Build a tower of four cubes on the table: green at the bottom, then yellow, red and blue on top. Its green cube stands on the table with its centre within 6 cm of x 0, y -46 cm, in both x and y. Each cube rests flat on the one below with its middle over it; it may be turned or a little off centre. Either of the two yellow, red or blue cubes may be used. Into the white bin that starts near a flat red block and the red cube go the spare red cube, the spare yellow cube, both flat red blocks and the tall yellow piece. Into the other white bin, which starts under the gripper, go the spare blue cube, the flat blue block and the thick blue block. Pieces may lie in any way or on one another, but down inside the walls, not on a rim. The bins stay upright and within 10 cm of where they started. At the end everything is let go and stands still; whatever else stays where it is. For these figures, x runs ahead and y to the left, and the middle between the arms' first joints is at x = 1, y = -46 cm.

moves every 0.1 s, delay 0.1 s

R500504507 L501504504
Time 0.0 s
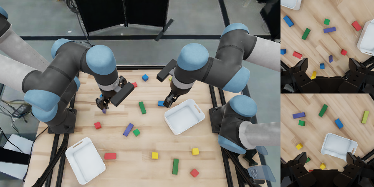C565 R536677324499600501566500575085 L472677322499600501435500424085

R500508514 L502508508
R502518530500501500500 L504517517500498500500
R504525540500503500500 L505523522500497500500
R509534552499507499500 L507532531500491500500
R512536557499510499500 L508537536500486501500
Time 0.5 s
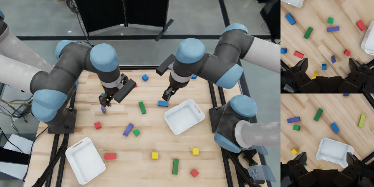C565 R536684338498600502568500573085 L474684330500600501438501421085

R517539559499514499468 L508541540500479501469
R520539558499515500468 L508541540500476501469
R525539556499516500471 L508541539500475500469
R528539555499516500486 L508542539500475500484
R532538552499516499500 L508542539500475500500
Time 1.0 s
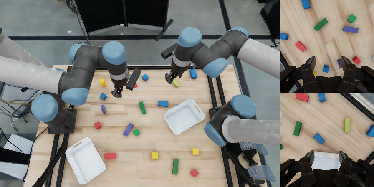C565 R543699362499600502582500557053 L478700346500600501466501406054

R535539550499516499500 L508542540500474501500
R539539547499516499500 L508541540500474501500
R542539545499516500500 L507541540500474501500
R545538541499516500500 L507541539499474500500
R548538539499515500500 L507542539499475500500
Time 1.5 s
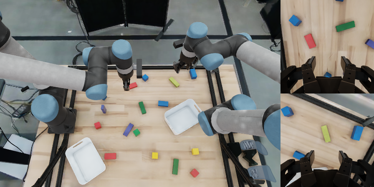C565 R561716388499600501594500533053 L483719366500600501510501400053

R550540535499514499500 L507544538499477501500
R551541532498513499500 L506545536500480501500
R546544524498509500500 L504543529500487501500
R540546518499506500500 L503539522500493500500
R525540508 L500531513
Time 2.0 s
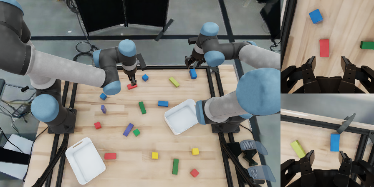C565 R581734403500600501599500516053 L486738380500600500535500407053

R514532503 L499524507
R504518498 L497513502
R502509497 L497507500
R500502497 L497503500
R500502497 L497502499
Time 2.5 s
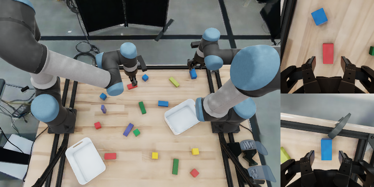C565 R585742404500600501599500515053 L486743382500600500536500407053

R500502497 L497502499
R500502497 L497502499
R500501498
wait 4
R500508499 L500507500
R500516500 L501515500
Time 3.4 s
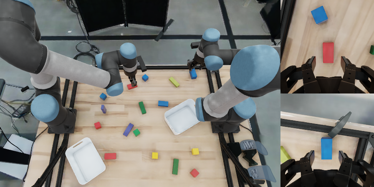C565 R585743404500600500599500515053 L486744382500600500536500407053

R500526500 L501526500
R500531500 L501531500500499500500
R500527499 L500527500
R500521499 L500520500
R500509500500499500460 L500509500500500500460
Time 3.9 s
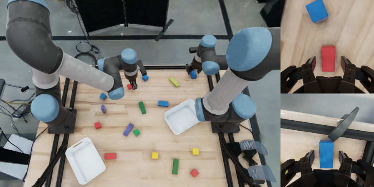C565 R585754404500600500599500515053 L486755382500600500537500407053

R500504500500499500460 L500503500500500501460
R500498500500500500460 L500498500500500500460
R500498501500500500466 L501497500500500500463
R500495501500500500472 L501495500500500499472
R500494502500500500472 L501493500500500500472
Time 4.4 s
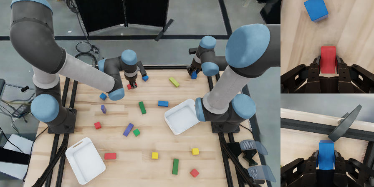C565 R585755403500600500599500515028 L486756382499600500537500407029

R500494502500500500472 L502493500500500500472
R500497502 L502496501
R500498502 L502497501
R500499502 L502498501
R500499502 L502498500
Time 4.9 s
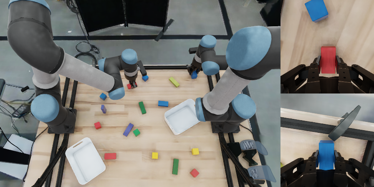C565 R585753403500600500599500515028 L486754382499600499537500407029

R500499502 L502498500
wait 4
R500493501 L500491500
R500488501 L500483500
R498475500 L498464496
R496467498 L495453491
R485459493 L486448475500499499490
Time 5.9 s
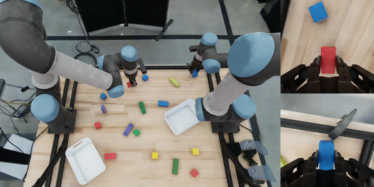C565 R584748403500600500599500516028 L485746381499600499537500407029

R476460488500498500490 L478454461
R463466479500496500490 L469467446500497500490
R458472474500494500490 L465477441500497500490
R455480466500493500490 L462490437500496500490
R457484463500492500490 L462494437500496500490
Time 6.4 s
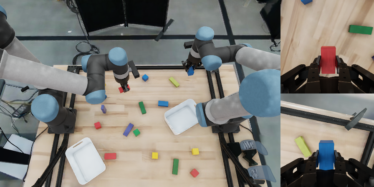C565 R571732395500600500598500521028 L475730361500600500540500408028

R460489458500492500490 L463498438500495501490
R462491456500493500490 L463499439500495501490
R467493451500493500490 L464500441500496500490
R470494448500493500490 L464500442500496500490
R477495444500492500490 L466499444500496500490
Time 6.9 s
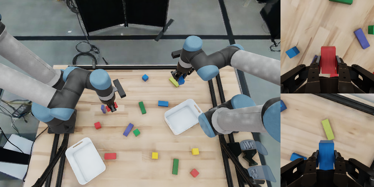C565 R555727375500600500595500532028 L459728332500600499546500411028

R481495443500492500490 L467499446501496500490
R489495440500492500490 L468500447501497500490
R493496440499493500490 L468500448500497500490
R501500439499493499490 L468500449500497501490
R505503439499493499490 L468500449500496501490
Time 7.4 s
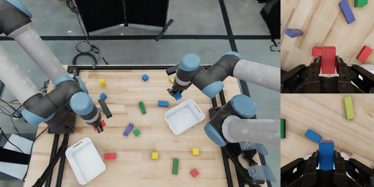C565 R548724350500600500590500543028 L446727307500600499551499414028

R510512445500494499490 L467503447501496501490
R512518451500496500490 L466505445500496500490
R511531466 L465515445500497500490
R509537477 L466523446500497500490
R505546490 L473539457
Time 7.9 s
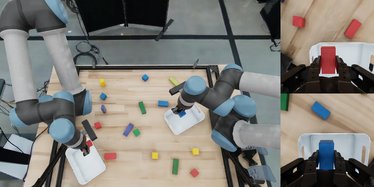C565 R553731329500600501587500549028 L431729282500600499556499417028

R503549495 L480549467
R502543498 L490552485
R502535498 L495548494
R502523498 L499535502
R502518498 L499526503
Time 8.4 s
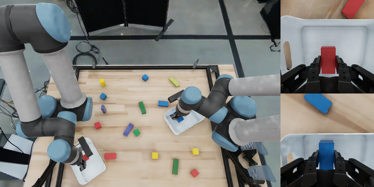C565 R553750328500600501587500549028 L425750270500600499557499418028

R502510498499499499516 L500512502501500500517
R503506498499499499516 L500507502501500500517
R502503498499499499516 L500502502501500500517
R502502498500500500508 L500502502501500500511
R501502498 L500502502
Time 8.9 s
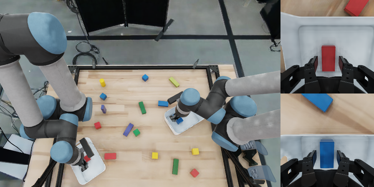C565 R553752328500600500586500550044 L425753270500600499557500418045

R502501499
hold
hold
hold
hold
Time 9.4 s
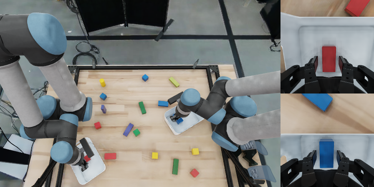C565 R554752327500600500586500550044 L425754270500600500557500418045

R500491499 L500493500
R500481499 L500486500
R497461500 L502471500499501500500
R495448500 L505461500499502500500
R478446497499500499500 L518453500499509500509
R463454492497499498500 L529452501500515500509
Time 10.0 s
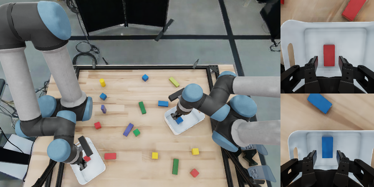C565 R553739327501600500587499550044 L426743271500600500555500417045

R440472487494497497509 L543460503500520500509
R429483485493496496509 L549467503499520500500
R421498483492496495508 L555481504499521500500
R422502483492497495500 L556487504499521500500
R422508482492497496500 L550504505500519500500
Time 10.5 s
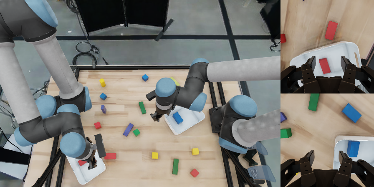C565 R525729320507599491584499554053 L446729273500600500528500404054

R422509482492496496500 L544515504500517500500
R431519481494497496500 L530531502500513500500
R441527482495497497500 L521538501500510500500
R465531486497499498500 L509535500500505500500
R481528490 L505527501
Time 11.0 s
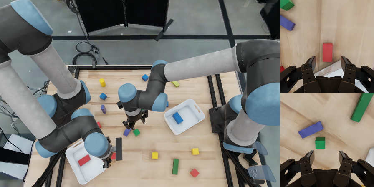C565 R495737311514597481582499558053 L461739275500600500506500400054

R496517495 L501513500
R498507497 L501506501
hold
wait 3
R502500496504500503500 L500504500
R505500493507500505500 L500509500
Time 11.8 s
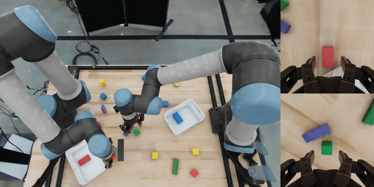C565 R492743309514597481581500558053 L462744275500600500505500400054

R505509492514501509500 L500518501
R504516495518501512500 L500523501
R502525498514501509500 L500524501
R501528499507500504500 L500521500
R500525500 L500516500
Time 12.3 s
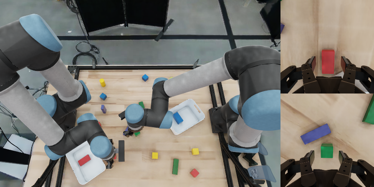C565 R494749307500600500582500557053 L462752275500600500505500400054

R501519500 L500512501
R502509501500500500460 L500506501500500500460
R501504500500500500460 L500502501500500500460
R501500501500500500460 L500499500500500500460
R501498501500500500466 L500498500500500500463
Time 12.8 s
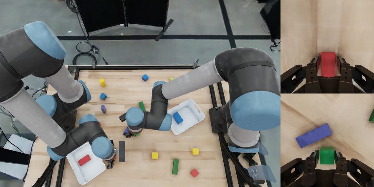C565 R494755307500600500582500557031 L462756275500600500505500400033

R501496501500500500472 L500495500500500500472
R501494501500500500472 L500493499500500500472
R500495501500500500472 L500494499500500500472
R499497501 L501497499
R499498501 L501499499
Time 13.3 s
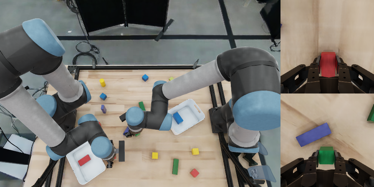C565 R494753306500600500582499557028 L462755276499600501505501400028

R499498501 L501499498
R499498501 L501499498
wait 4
R500495501 L500490500
R500491501 L500481500
R501485503 L500460500
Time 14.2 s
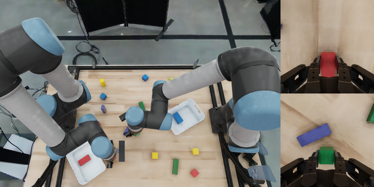C565 R494752307500600500582500557028 L462753275499600501505501400028

R502482504 L500447499
R508483512 L493440498499497500490
R512487518 L486444498499494500490
R519495526 L465461497499485500490
R522500528 L451475496500479500490
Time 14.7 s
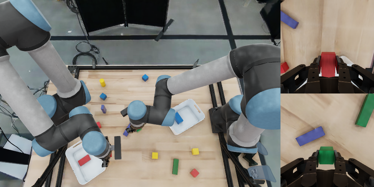C565 R497746311500600500582500557028 L459731275499600500510500401028

R521508526 L437497495500474500490
R516513521 L435509495500474500490
R510517512 L441529496500474500490
R507518507 L450541497500475500490
R503516502 L470548499500483500490
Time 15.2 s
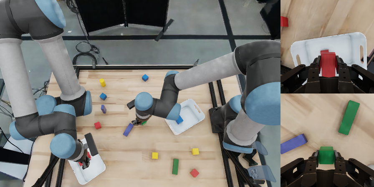C565 R503750321500600500582500557028 L431735272499600500551500414028

R503514501 L484547500500491500490
R502509499500500499522 L496536501
R503507499500500499522 L498526502
R502504499500500499522 L499512501501500500517
R502503499500500500513 L500507502501500500517
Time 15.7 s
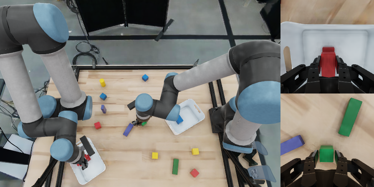C565 R503753322500600501582500557043 L427749271500600499557500418028

R502503499 L500502501500500500517
R502503499 L500502501500500500511
hold
L500501502
hold
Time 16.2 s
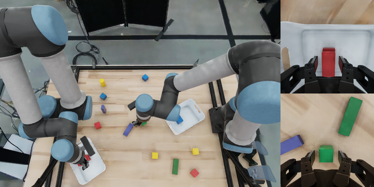C565 R504753321500600501582500557050 L427750272499600500558500418045

hold
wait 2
R500493500 L500491500
R500487500 L500483500
R500477505 L506466499500501500500
R499473509 L512458499
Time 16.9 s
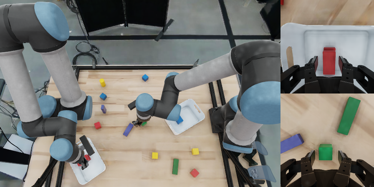C565 R504751321500600500582499557050 L427746272499600501557501418045

R500473526 L532458499499505500500
R500478539500499500500 L547467500499508500500
R501484555500497500500 L564481500499513500509
R501486560500496501500 L568489500500515500509
R502488565500495501500 L572498501500517500509
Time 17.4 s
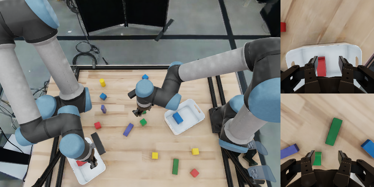C565 R505743336501600500581499559050 L445732273499600500547500412049

R503488565500495501500 L572500501500518500500
R502489565500495500500 L574502501500518500500
R503490564500496501500 L575502500500518500500
R503490565500496500500 L576503500500518500500
R504490565500495500500 L576503501499518500500
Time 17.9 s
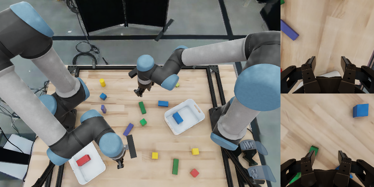C565 R506738364500600500576500565050 L478732274499600500521501402054

R503492564500495500500 L576503501499518500500
R503495563500496501500 L576504501500517500500
R503504554 L569512501500513500500
R502511545500499500500 L562519501500508500500
R501517527 L540524501500503500500
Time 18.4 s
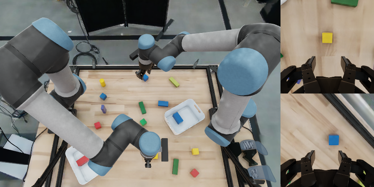C565 R506738390500600500572500569050 L511736276499600500496500400054

R500517517 L523524500
R500510507 L506516501
R500504504 L504507500
R500499502
R500499502
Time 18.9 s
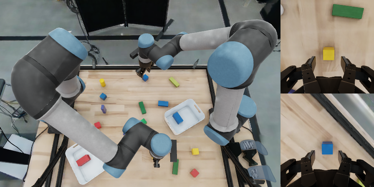C565 R506743396500600500572500570050 L519743276499600500494500400054

R500499502
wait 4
R500507500 L500507500
R500514500 L500514500
R500525500 L499525500
R500531500 L499530500
R501528499 L499527500
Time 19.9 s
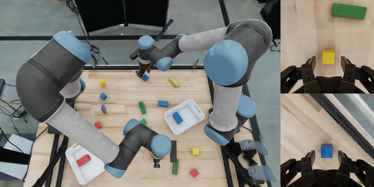C565 R506748396500600500572500570050 L519748276499600500494500400054

R501521499 L499520500
R501510499500499500460 L499510500500501500460
R501505499500499500460 L498504501500501500460
R502500498500500500460 L499499500500501500460
R502499498500500500468 L498498500500500500463
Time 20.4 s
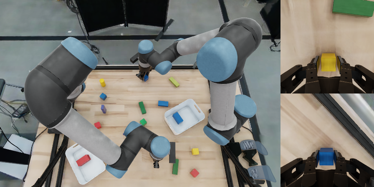C565 R506754397500600500571500570030 L519755276500600500494500400033

R501496498500500500472 L499496500500500500472
R501494499500500500472 L499494500500500500472
R501495499500500500472 L499494500500500500472
R500497500 L500496499
R500499500 L500497499
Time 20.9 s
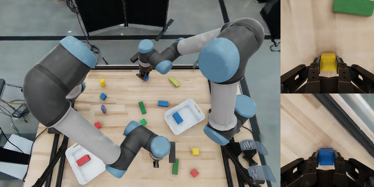C565 R506753396500600500571500570028 L519754276499600500494500400028

L500498499
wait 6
R500491499 L500492500
R500481499 L500484500
R504463494 L495467499
R508452490 L491456499500498500490
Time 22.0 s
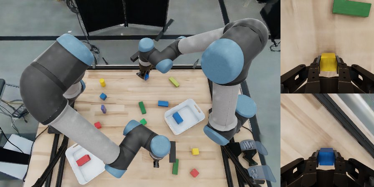C565 R507749396500600500571500570028 L519750276499600500494500400028

R522451473500499498490 L473452497500493500490
R534458460500498497490 L459456496500489500490
R545472446500497496490 L441468495499485499490
R548480443500497496490 L436476494499482499490
R550490440499496495490 L430487494500480500490
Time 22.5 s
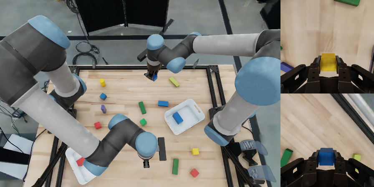C565 R520731381504600500570497572028 L502731274500600500508500400028

R550492440499496494490 L430490493500480500490
R550494439499496494490 L429493495500481500490
R550494439499496494490 L430493495500481500490
R551496439499496495490 L431495495500481500490
R551498440499496495490 L431498494500480500490
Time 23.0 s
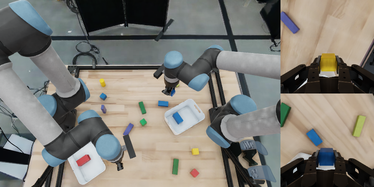C565 R544727355512599500565492576028 L470727271500600500538500408028

R551507441499496495490 L435507495500484500490
R550515442499496495490 L440515495500487500490
R542533450499497496490 L457530497500493500490
R534544459500498497490 L472539497500496500490
R519550477 L489544499
